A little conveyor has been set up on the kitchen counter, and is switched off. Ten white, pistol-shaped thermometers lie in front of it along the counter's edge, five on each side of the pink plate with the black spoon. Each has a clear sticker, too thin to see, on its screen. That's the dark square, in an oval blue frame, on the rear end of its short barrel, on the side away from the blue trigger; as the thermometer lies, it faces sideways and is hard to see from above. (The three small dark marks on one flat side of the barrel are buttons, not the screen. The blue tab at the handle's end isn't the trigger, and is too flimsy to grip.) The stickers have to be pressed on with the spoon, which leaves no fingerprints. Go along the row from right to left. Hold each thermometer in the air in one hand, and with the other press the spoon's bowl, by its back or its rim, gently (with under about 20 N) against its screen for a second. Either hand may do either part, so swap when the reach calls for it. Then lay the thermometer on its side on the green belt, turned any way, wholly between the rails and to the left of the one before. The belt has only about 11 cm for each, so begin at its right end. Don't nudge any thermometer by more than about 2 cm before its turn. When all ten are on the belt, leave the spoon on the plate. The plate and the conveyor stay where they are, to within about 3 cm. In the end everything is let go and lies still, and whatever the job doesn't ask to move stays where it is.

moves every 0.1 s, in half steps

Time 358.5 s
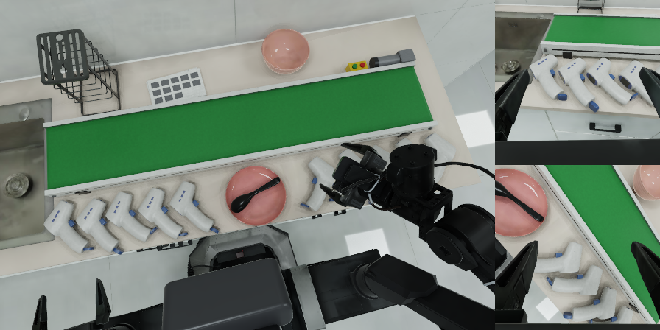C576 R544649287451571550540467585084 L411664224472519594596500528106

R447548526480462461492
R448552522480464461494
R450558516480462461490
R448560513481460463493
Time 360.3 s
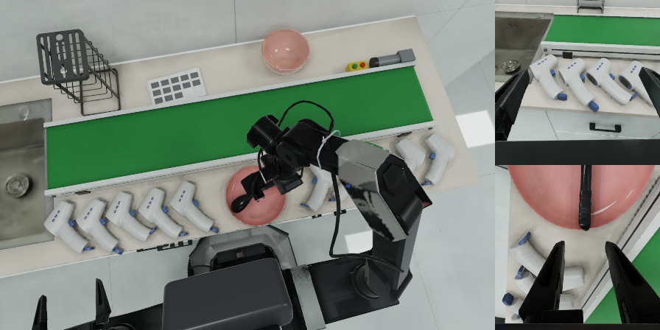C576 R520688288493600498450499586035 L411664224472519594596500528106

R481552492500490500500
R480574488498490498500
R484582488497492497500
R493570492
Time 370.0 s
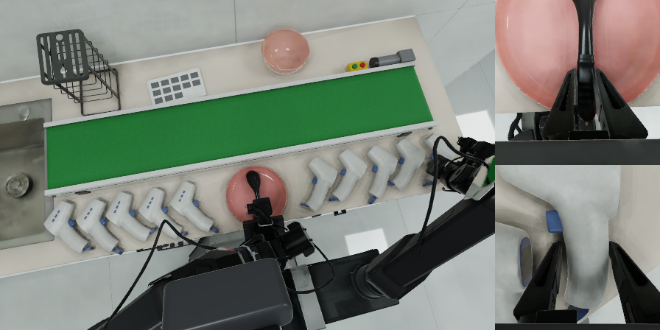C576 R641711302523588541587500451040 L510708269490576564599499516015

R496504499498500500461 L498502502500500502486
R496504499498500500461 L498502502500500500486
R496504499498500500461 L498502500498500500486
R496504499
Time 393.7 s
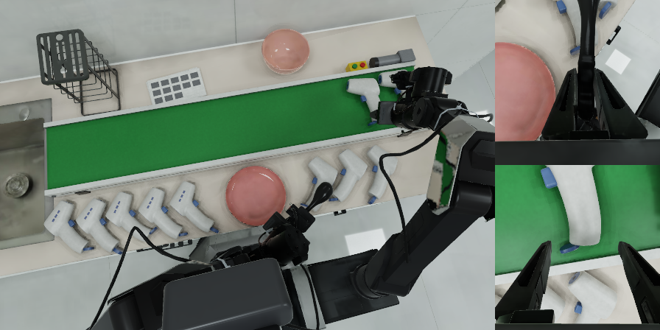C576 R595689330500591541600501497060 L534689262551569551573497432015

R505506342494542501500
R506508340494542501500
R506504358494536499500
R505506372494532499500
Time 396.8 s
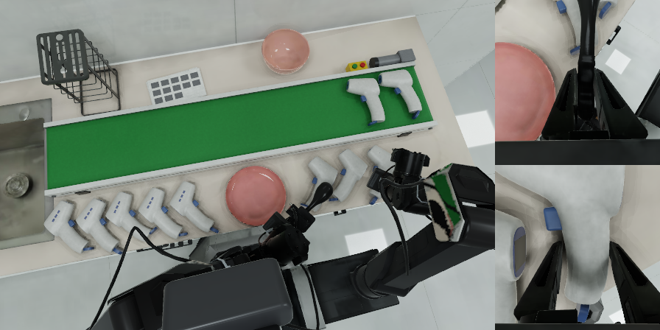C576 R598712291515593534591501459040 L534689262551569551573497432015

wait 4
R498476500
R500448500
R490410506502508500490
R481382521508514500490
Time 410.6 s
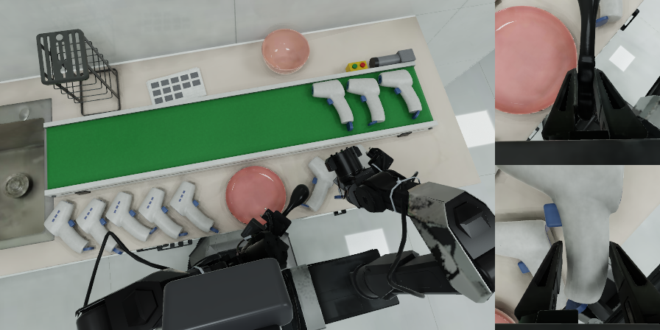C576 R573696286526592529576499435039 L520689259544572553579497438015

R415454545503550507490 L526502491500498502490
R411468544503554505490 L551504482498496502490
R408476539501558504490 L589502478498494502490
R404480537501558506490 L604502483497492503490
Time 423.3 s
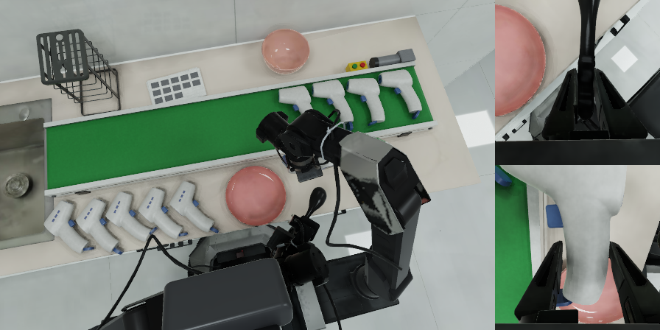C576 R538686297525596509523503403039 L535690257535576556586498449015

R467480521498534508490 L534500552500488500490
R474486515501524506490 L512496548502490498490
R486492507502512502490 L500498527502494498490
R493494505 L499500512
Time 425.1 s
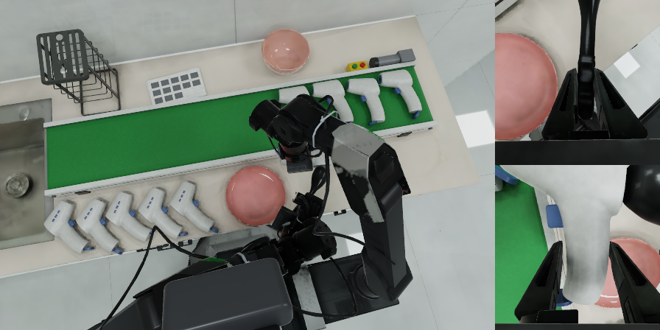C576 R534684300523597505508503400039 L536687268532575558589498454015

L497500522
L496502530
L497500524
R499500494 L498496520
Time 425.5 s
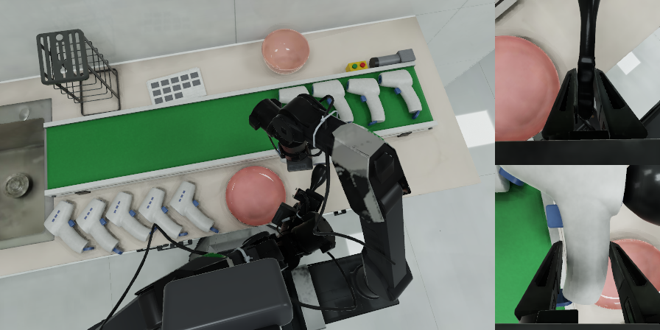C576 R534683301524597507509505400039 L536688269532576556588498452015

R500502492 L499494516
R500502492 L497494516
R500502492 L497492516
R500502492 L499494516
R500502492 L497496514
R500502492 L497494514
R500502492 L499494514
R500502492 L497496514
R500502492 L497494514
R500502492 L497494514
R500502492 L497494514
R500502492 L497494514
R500502492 L498494498
R500502492 L498494479
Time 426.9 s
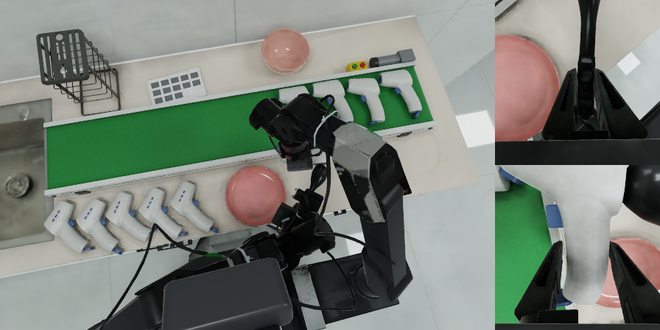C576 R534683300523597506508504400039 L536689269532576557588498453015

R499502494 L498494469
L500492463
R496504518504484499490 L473496476500504500490
R490504528507466497490 L446504484498510502490
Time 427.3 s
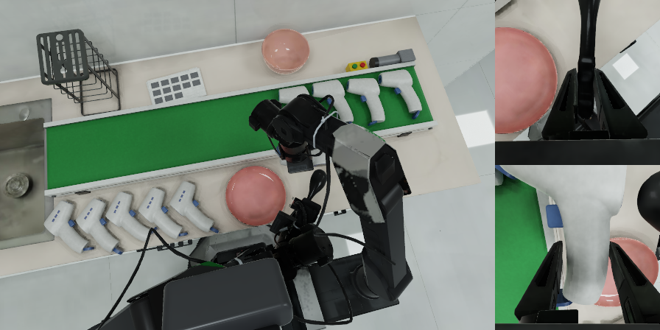C576 R534683300523597506516502401039 L534687265533574558588497453015

R483504541509450496490 L406506498497510503490
R477504548509440496490 L382506505500510502490
R474504554509436498490 L372506503500510502490
R474504554511436498490 L372508503497510503490
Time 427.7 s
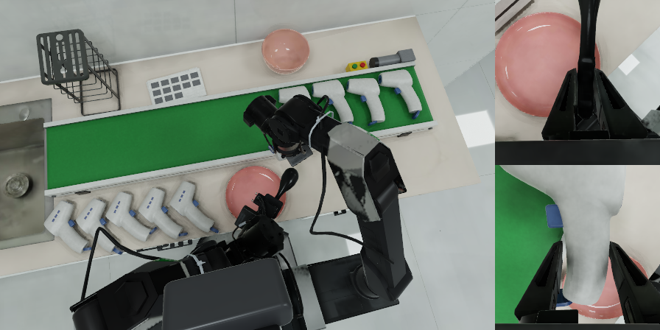C576 R529685308520596519558504419039 L513687267538574556584497447015

R476504554511438496490 L375510502497512503490
R479504551511438496490 L374508504497510503490
R481506551509438496490 L375508502498510502490
R483506552509438496490 L374506504498510502490
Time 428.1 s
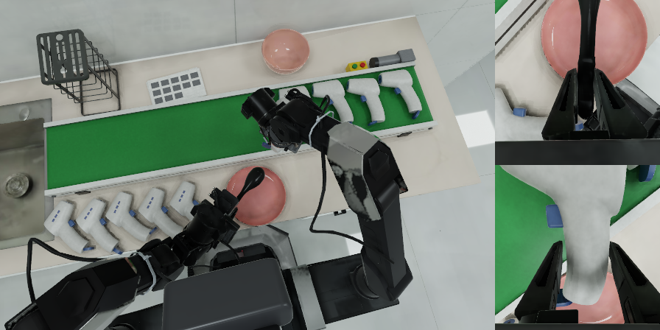C576 R524686317510594532590505456039 L490688269542574552579498439015

R481504551511438498490 L374508506498508502490
R481504549511440498490 L374506506498508502490
R483506550509440496490 L376506506498508502490
R483510552509440496490 L376506506498508502490
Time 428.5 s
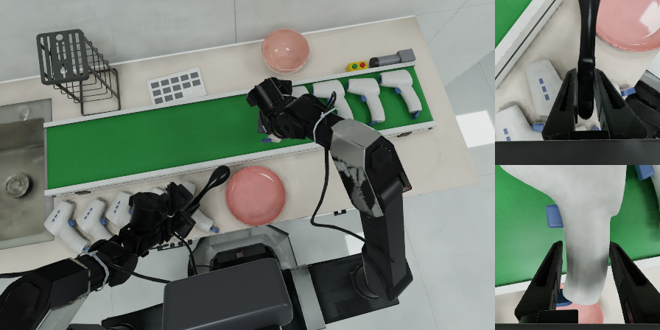C576 R519687325496593538600504502039 L466688272547574549573498432015

R488532545509452498490 L376508504498508502490
R494552538506466499490 L374508504496506501490
R504556519502484498490 L376506506496506501490
R508550512 L377504508496506501490
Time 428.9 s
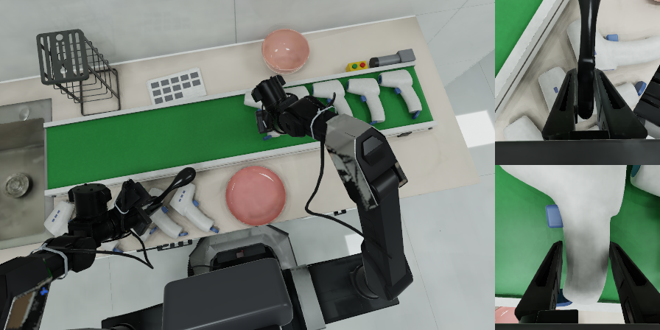C576 R517694331488591539597503523039 L445689272550575544568498427015

R507534506 L391502511498504500490
R505520507 L404504508496502499490
R505508507502500500522 L429504505496502499490
R504502509502500500522 L448502505497502497490
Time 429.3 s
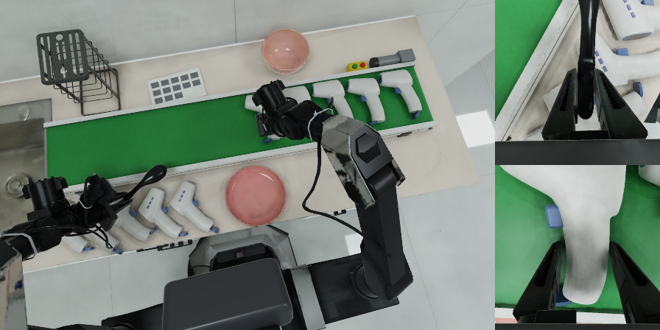C576 R518699330488592538597503523049 L425689275551575542565499424015

R502498509502500500519 L477502501
R503500507 L494502499
R503500507 L507500495
R503500507 L507500495
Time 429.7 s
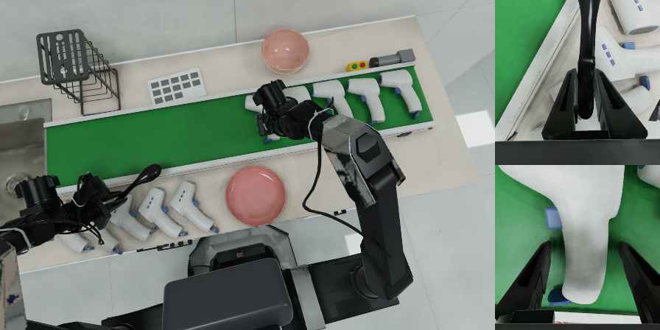C576 R518699331488592538597503524060 L423690276551575542565498424015

R503500507 L507500495
R501500504 L507500495
L505500497
L505500497
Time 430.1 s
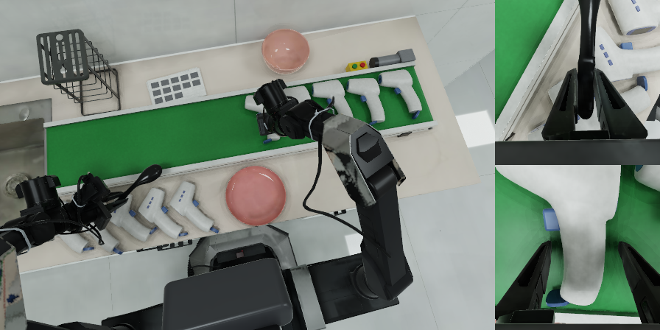C576 R518699331488592539597502523060 L423690275552575541565497424015

hold
hold
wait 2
R500474500
R500450500
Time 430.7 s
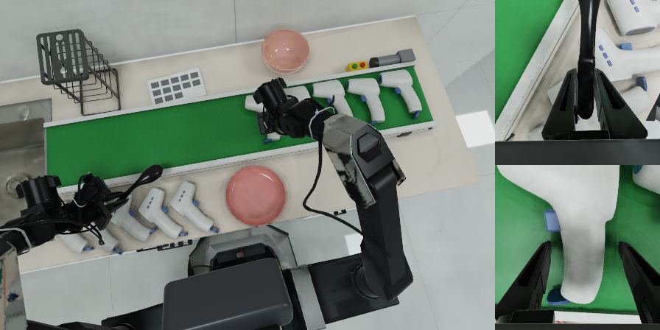C576 R518697331489592538597502524060 L423690275552575541565497424015

R473442465505490503500
R445444431511480506500
R422470387511470506500
R415492373513466507500
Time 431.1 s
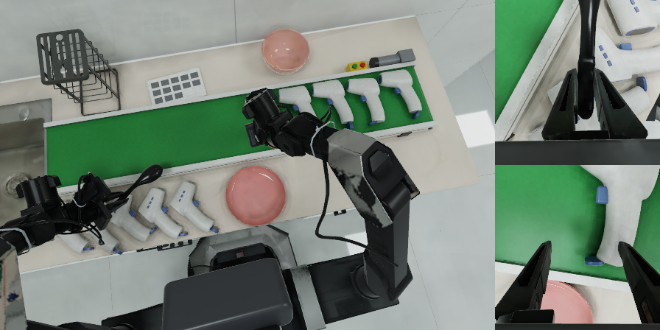C576 R508688319479587544593504536060 L423690275552575541565497424015

R414506367511466506500
R415508365511466506500
R416506367511466506500
R416506367513464507500
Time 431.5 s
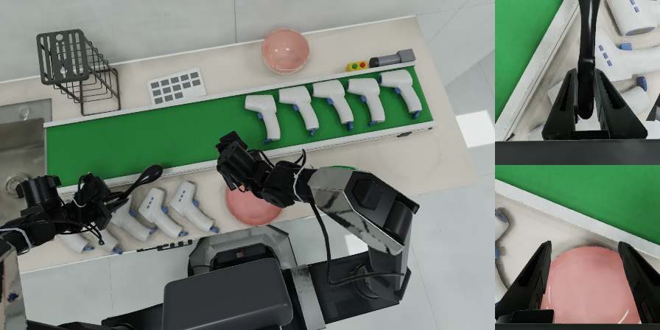C576 R490689295464582545582505557060 L423690275552575541565497424015

R416506369513464507500
R416508367513464505500
R424512379512468503500
R431514391510472502500
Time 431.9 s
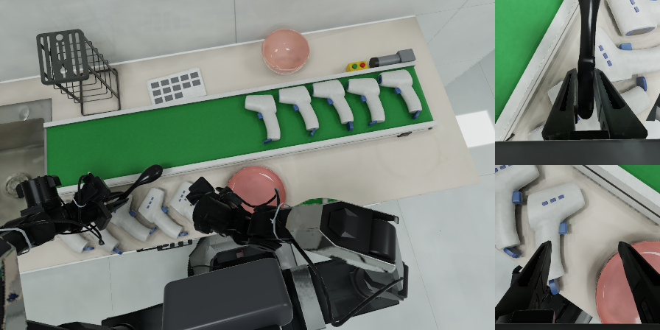C576 R474689272451576543568502573060 L423690275552575541565497424015

R452510420506480501500
R464508439506484501500
R480502469504492501500
R492500488
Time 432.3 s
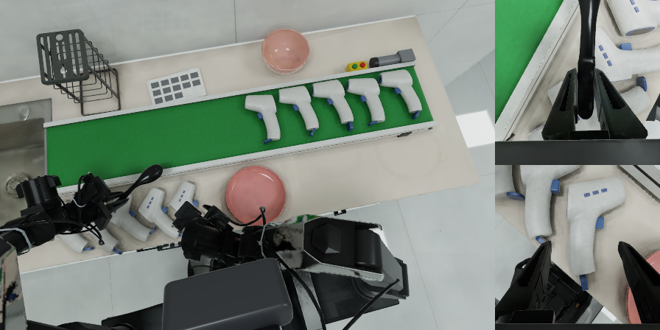C576 R469690262447574541561501579060 L423690275552575541565497424015

hold
hold
hold
R500530498500498500500
R500558498
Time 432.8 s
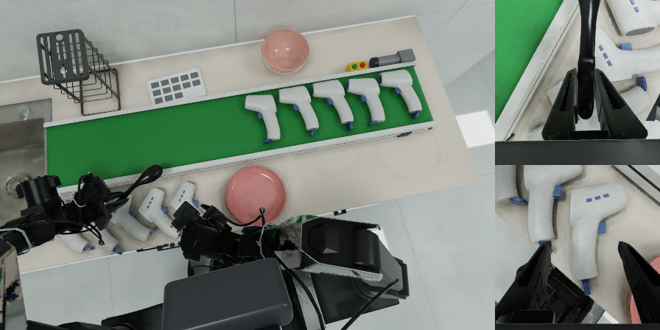C576 R467691262445572541561501579060 L423690275552575541565497424015

R506586499499496496500
R510596500499496496500
R510582502
R511568498
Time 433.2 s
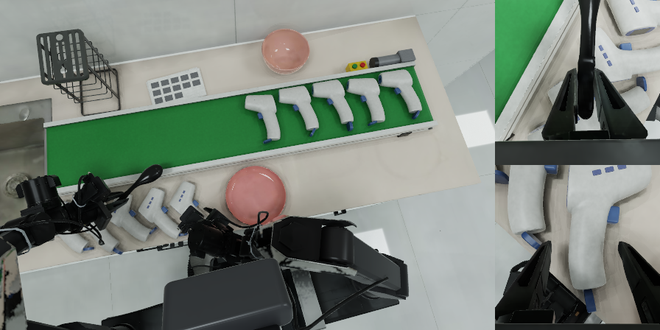C576 R467706262445573541560501580060 L423690275552575541565497424015

R506546499
R504532499
R504516501498500498460
R504508501498498498460
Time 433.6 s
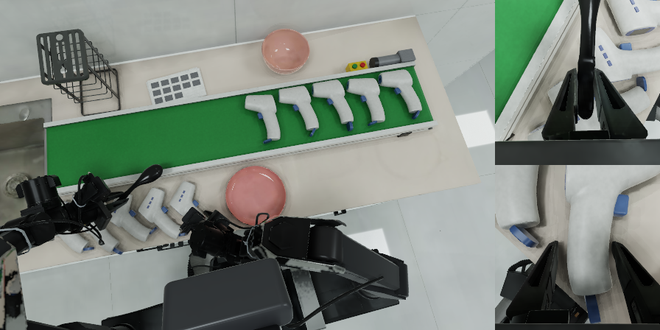C576 R468711262445573541560500580043 L423690275552575541565497424015

R504504501498498498460
R502504500498500500463
R502504500498500500463
R504504501498500500463
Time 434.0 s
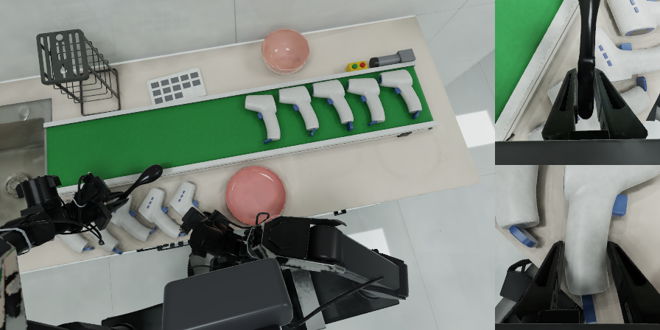C576 R468711262445573540559501581038 L423690275552575541565497424015

hold
hold
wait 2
R502478500
R502456500
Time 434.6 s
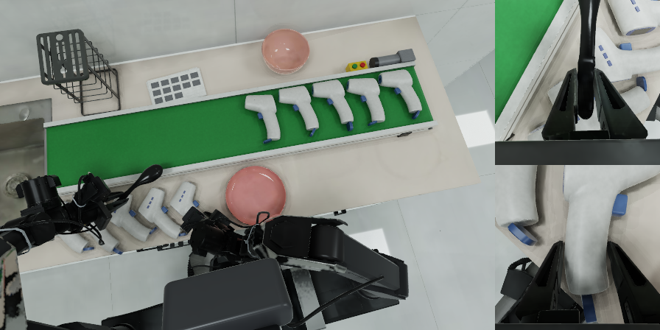C576 R469710262447575539559500581038 L423690275552575541565497424015

R505426505502502500490 L502500498500502502490
R500400510503504505490 L507502495500506502490
R501394541505520507490 L513502495500506502490
R504402566505530507490 L515504497500506502490
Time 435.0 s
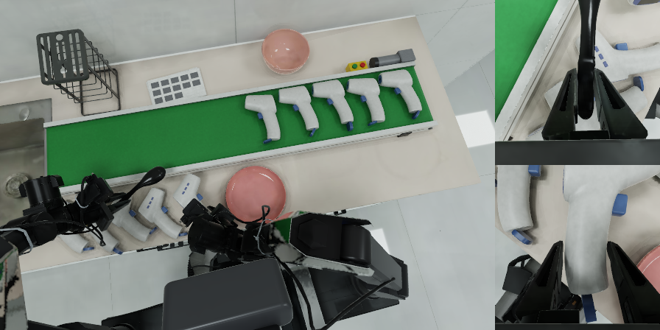C576 R472697266452576543565499576038 L425690274553575539562497422015

R493422580505532503490 L514502501
R481434588505532503490 L509502504
R468450571503522503490 L507502504
R467466556503516503490 L505502503
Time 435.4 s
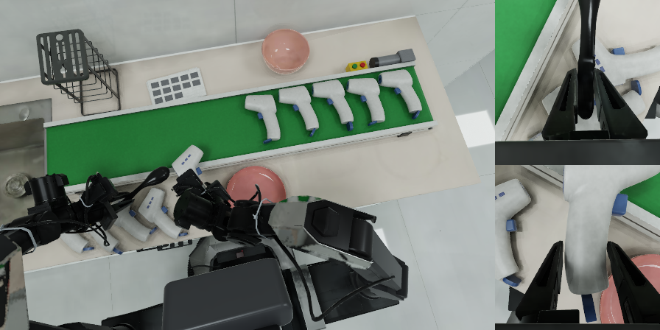C576 R470687281460576552578498563038 L427690275553575539561498421015

R479480530503508503490 L503502503
R489486512
R494488501
R493488503
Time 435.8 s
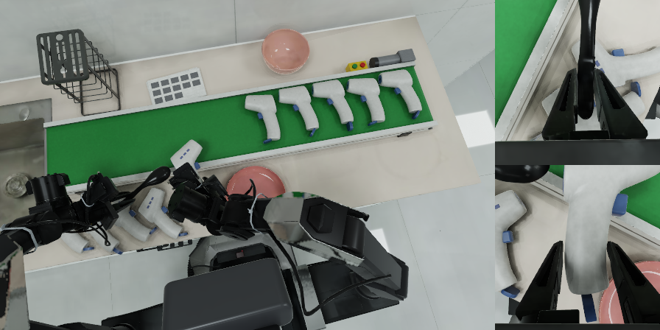C576 R469687283462576553579497561038 L428690275553575539561498421015

R493488503
R494488501
R496488501
R498492502
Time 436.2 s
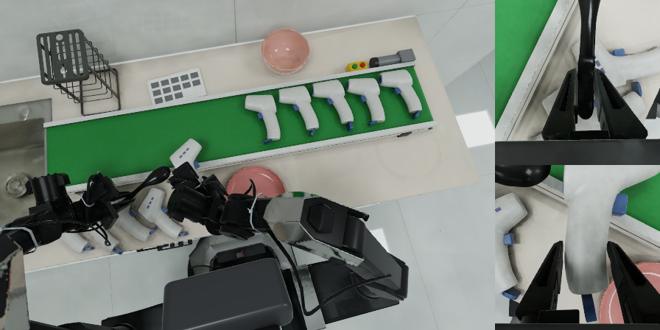C576 R468686284461575554579497561038 L428690275553575539561498421015

R498494502
hold
hold
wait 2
L505494503
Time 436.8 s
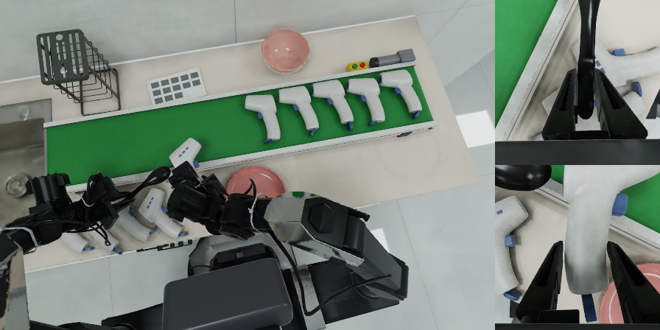C576 R468686284461575554579498561038 L428690275553575539561498421015

L511486506
L512488509
L512492511
L510496508
